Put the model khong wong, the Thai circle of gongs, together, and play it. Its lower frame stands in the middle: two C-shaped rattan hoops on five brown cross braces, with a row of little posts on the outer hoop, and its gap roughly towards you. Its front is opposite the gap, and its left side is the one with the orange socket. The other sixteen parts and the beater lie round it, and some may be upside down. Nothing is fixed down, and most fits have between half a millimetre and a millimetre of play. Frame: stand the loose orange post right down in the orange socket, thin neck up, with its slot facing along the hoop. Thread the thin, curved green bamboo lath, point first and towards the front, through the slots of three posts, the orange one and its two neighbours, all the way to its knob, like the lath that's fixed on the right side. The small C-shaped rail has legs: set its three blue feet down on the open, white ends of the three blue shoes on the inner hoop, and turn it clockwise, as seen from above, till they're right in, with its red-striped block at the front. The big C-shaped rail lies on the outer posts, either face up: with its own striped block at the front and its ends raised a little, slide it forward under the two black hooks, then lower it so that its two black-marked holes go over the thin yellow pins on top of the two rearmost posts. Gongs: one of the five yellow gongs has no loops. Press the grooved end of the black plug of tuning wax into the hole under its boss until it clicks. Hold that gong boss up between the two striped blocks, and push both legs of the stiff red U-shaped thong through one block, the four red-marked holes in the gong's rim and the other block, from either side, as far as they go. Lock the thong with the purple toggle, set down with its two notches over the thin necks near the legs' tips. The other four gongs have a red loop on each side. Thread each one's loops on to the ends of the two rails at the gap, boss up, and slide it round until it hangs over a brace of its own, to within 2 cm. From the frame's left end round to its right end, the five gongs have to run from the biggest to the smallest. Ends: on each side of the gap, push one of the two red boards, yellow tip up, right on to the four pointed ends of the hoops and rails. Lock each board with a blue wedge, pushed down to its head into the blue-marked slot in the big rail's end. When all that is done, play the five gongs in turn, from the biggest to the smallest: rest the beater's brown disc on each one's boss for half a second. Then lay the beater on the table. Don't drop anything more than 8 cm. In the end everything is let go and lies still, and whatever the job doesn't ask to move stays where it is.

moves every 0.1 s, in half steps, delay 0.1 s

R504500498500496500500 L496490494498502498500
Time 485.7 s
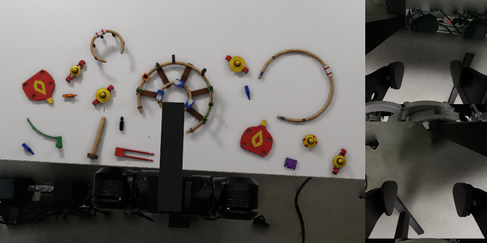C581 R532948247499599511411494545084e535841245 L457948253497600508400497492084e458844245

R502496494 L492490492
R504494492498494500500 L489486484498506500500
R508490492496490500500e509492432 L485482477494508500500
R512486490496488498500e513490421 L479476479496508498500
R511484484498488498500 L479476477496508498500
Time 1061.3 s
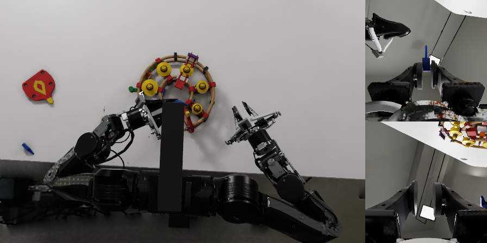C581 R541828316462535586416525452023e592800229 L498821316592500540463538585013e414827259

R504502496494500498500e506488504
hold
hold
hold
hold
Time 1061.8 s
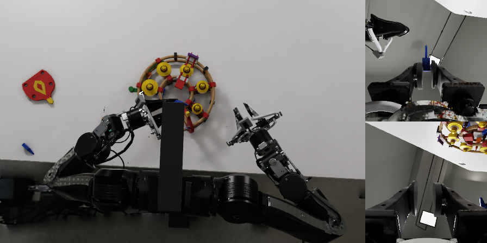C581 R542828316463538585416525452023e594798231 L498821316592500540463538585013e414827259

R510512504494502498500e500502504
R533540513480510497500e503504516
R565574523464522494500e505508532
R591590530454528492500e508508546
R605588530448532492500e510504556
R613576525446534494500e511500560
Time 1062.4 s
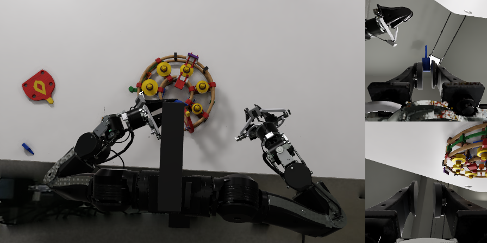C581 R557847318478567571409511461023e595799237 L498821316592500540463538585013e414827259

R607554520448534496500e511496560
R593530514456532500500e508492554
R569510513470524501500e508490542
R545500512484514501500e505492526
R520496509494506500500e503496514
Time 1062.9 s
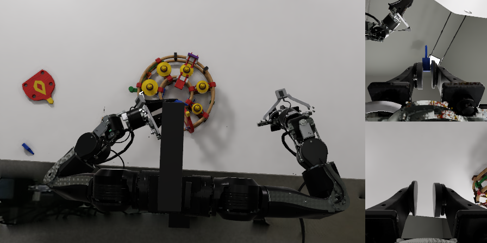C581 R576856319491588546402500480023e597798247 L498821316592500540463538585013e414827259

R506496506
hold
hold
hold
L504510498500500506490e498498502
L515538487501504520490e498498508
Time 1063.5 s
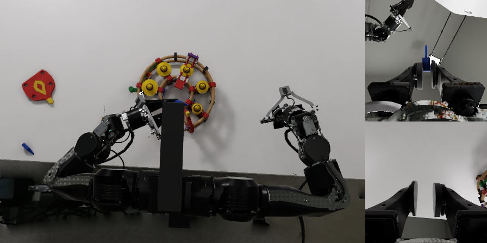C581 R577856319491588546402500481023e597797248 L498821316592501540462538584013e414827260

L527576473502508540490e497496516
L530598461504510552490e497494522
L524602455510512558490e497492526
L512596455514512555490e495490526
L500580462516510549490e495490524
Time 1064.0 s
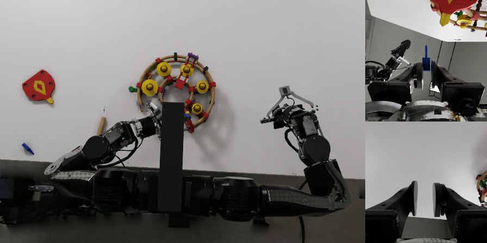C581 R577856319491589546402500481023e597797248 L504844308586538536456515589013e414826263

L495560470514508539490e495490520
L493534482509504524490e497492514
L496512494504502510490e496496506
hold
hold
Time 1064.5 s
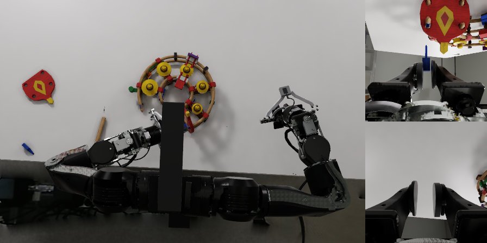C581 R577856319491589546402500481023e597797248 L503853304579551535458502591013e413825266

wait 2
L500518502e502502496
L500552502e508510490
L500566496e509512488
L502544490e508510490
L504514492
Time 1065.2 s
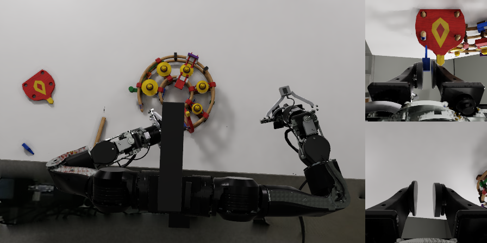C581 R577856319491589546402500481023e597797248 L502861304578551536457500590013e414826265

L504502496
L504502498
L504502498
L504502498
hold
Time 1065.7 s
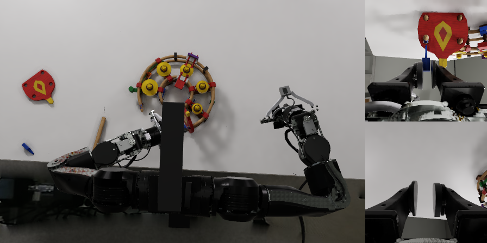C581 R577856319491589546402500481023e597797248 L503861304578551536458501591013e414826265

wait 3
L500502500502500498490
L500504500
L500506498
L502504500
L502504500
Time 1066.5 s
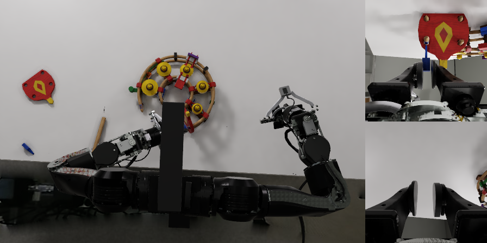C581 R577856319491589546402500481023e597797248 L503862304578550536458501591013e415827265

L502504500
hold
hold
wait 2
L502504500
L502508500
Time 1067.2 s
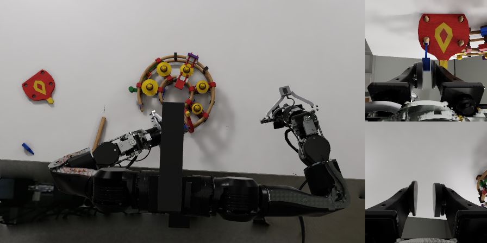C581 R577856319491589546402500481023e597797248 L503862304579550537458500591013e415827264

L502510500
L500508500500502502490
L502508500
L502508500
L502506498
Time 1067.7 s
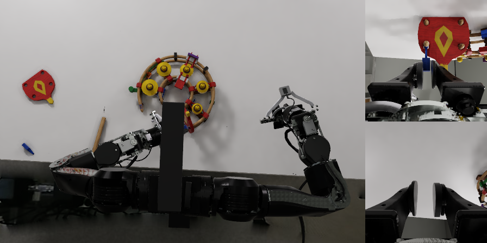C581 R577856319491589546402500481023e597797248 L503865304578551536458500591013e416828264

L502504498
L502504498
L502504500
L502504500
L502506500
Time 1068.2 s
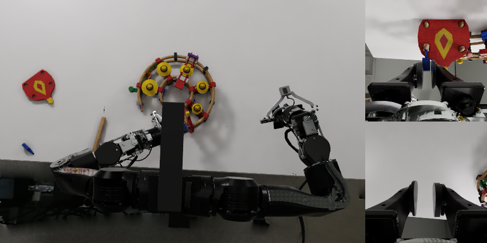C581 R577856319491589546402500481023e597797248 L503866304578551536458500591013e416828265

L502506500
L502504500
L502504500
L502504500
L502506498
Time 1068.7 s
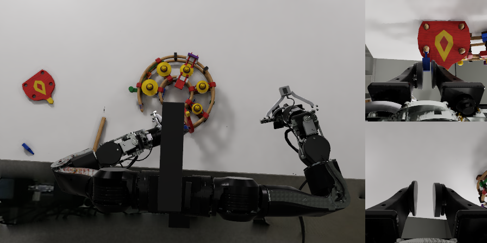C581 R577856319491589546402500481023e597797248 L504867304578551536458500591013e416828265

L502504498
hold
hold
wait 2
L500500498498500500516
L500500498498500500516
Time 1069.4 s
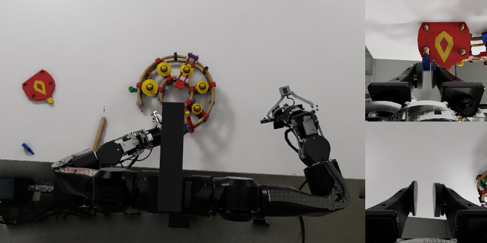C581 R577856319491589546402500481023e597797248 L504867304578551536458500591015e417829265

L500500500500500500513
hold
hold
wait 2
L504490506
L508482510
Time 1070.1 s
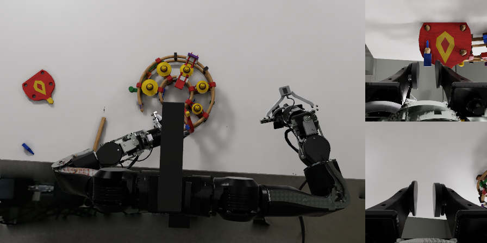C581 R577856319491589546402500481023e597797248 L504868304578551535458500591028e417829265

L510476512
L513472513504500498500
L506480512
L502488510
L498496508502496500472
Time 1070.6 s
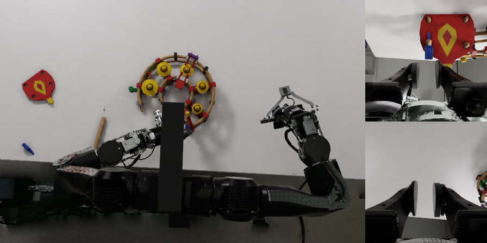C581 R577856319491589546402500481023e597797248 L506864304579551535460500592028e418829266

L498496508502496500472
L498496506502498500485
L500496506
L500498506
L500498504
hold
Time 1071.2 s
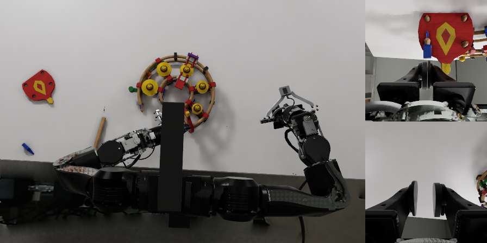C581 R577856319491589546402500481023e597797248 L506864305578551536459500591000e418829266

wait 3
L500502500
L500504498
L500508498
L500508498
L500508496
L500508496
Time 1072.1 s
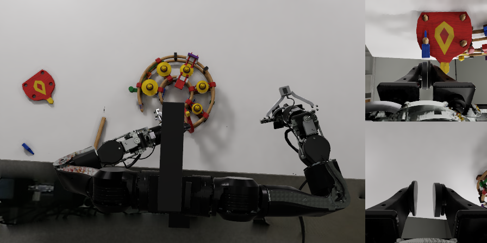C581 R577856319491589546402500481023e597797248 L506864306578550537458499591000e418829266

L500508494
L500510494
L502510492
L500510492
L502510492496502500500
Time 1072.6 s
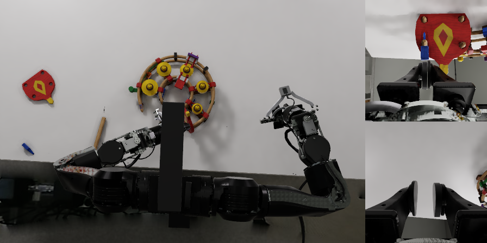C581 R577856319491589546402500481023e597797248 L506865306578550537458498591000e418829266

L500510494
L500510494
L502510492
L502508492
L502506492
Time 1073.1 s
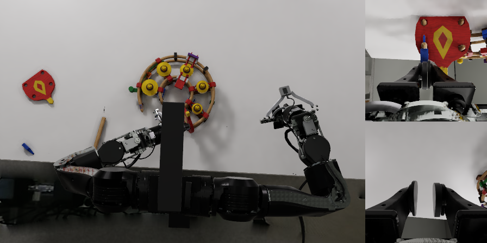C581 R577856319491589546402500481023e597797248 L506866306578550537458499591000e418829266

L502506492
L502506492
L502506490
L502506492
L500504494
